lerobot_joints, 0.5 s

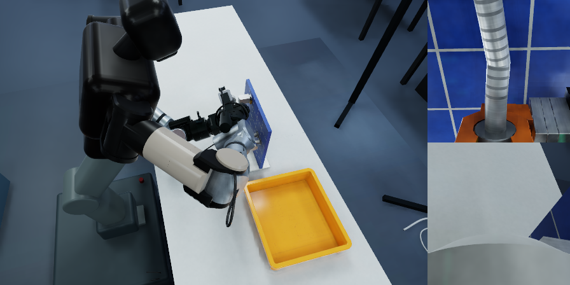R joints -83 -71 86 -116 -35 -1 -78, 360 4 273, 26 86 -44, 93 -10 36, 20. L joints -19 2 -41 -72 50 -57 -39, 381 13 202, 97 -7 25, 5 100 5, 27. Camera 92 -727 1114, 15 57 -81, 97 -26 0
{"right_j1.pos": -82.9, "right_j2.pos": -70.6, "right_j3.pos": 85.9, "right_j4.pos": -115.9, "right_j5.pos": -35.3, "right_j6.pos": -0.6, "right_j7.pos": -77.6, "right_grip.pos": 36, "left_j1.pos": -19.2, "left_j2.pos": 2.1, "left_j3.pos": -40.5, "left_j4.pos": -72.4, "left_j5.pos": 49.7, "left_j6.pos": -57.1, "left_j7.pos": -39.0, "left_grip.pos": 49}

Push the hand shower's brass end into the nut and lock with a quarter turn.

{"right_j1.pos": -29.3, "right_j2.pos": -45.5, "right_j3.pos": 40.3, "right_j4.pos": -129.8, "right_j5.pos": -3.9, "right_j6.pos": 31.1, "right_j7.pos": -72.5, "right_grip.pos": 0, "left_j1.pos": -19.3, "left_j2.pos": 2.2, "left_j3.pos": -40.6, "left_j4.pos": -72.4, "left_j5.pos": 49.7, "left_j6.pos": -57.2, "left_j7.pos": -39.2, "left_grip.pos": 0}
